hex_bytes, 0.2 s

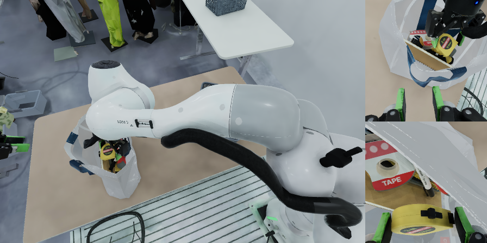R -274 602 225, -22 93 -30, 85 3 -53, 70. L -455 435 187, 47 81 36, 77 -17 -62, 33. Camera 774, -1 86 51, 100 1 0

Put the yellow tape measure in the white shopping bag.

8027DE83A800800800A318008008008008008009A1
